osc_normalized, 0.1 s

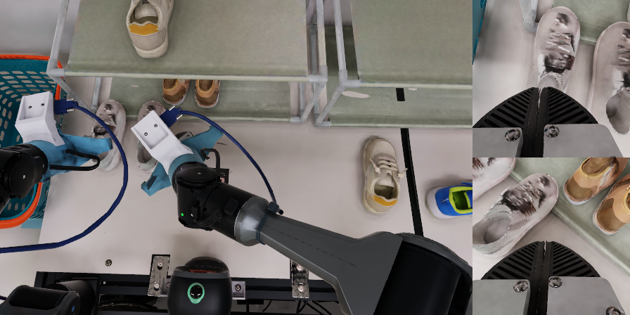R 298 100 235, 56 31 -77, 65 -74 17, 0. L 286 275 237, 45 1 -89, 19 -98 9, 0. Camera 88 -18 846, 29 0 -96, 3 -100 0

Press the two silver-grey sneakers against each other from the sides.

[0.000, 0.000, 0.000, 0.000, 0.000, 0.000, 1.00, 0.000, 0.019, -0.003, -0.046, 0.003, 0.100, 1.00]
